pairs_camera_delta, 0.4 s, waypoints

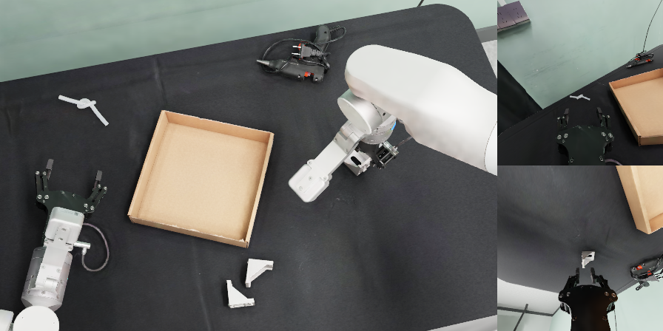R 194 -21 977, 14 26 96, -65 -70 29, 28. L -281 15 965, 7 -87 49, 93 24 27, 70. Camera 976, 0 -38 -92

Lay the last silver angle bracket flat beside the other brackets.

R: position x=+2 y=+18 z=+42 rotation rx=+1.9 ry=+2.6 rz=-0.4 grip=+1
